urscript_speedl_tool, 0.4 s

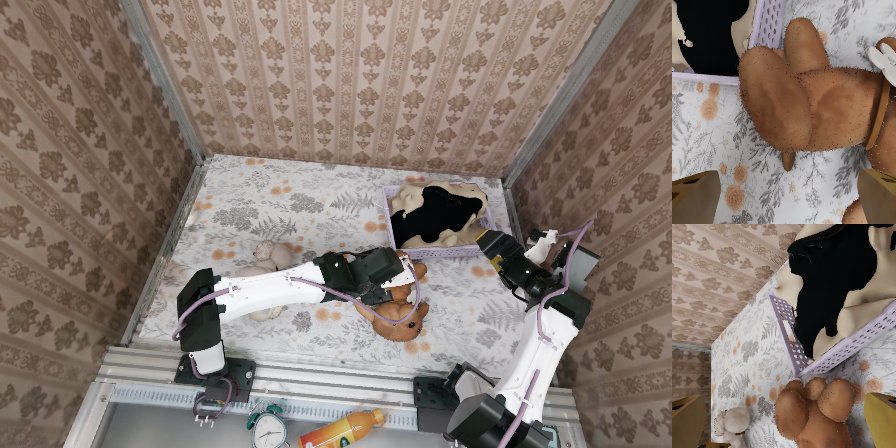R 363 678 365, -32 50 81, 62 76 -22, 82. L 122 768 340, 44 77 45, 26 37 -89, 71. Camera 962, 1 84 54, 100 -1 0

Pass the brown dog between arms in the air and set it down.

speedl(in_tool([0.000, -0.001, 0.001, 0.00, 0.00, 0.00]), a=5) # right
rq_move(43) # right
speedl(in_tool([0.007, 0.008, 0.048, 0.13, 0.03, -0.26]), a=5) # left
rq_move(47) # left
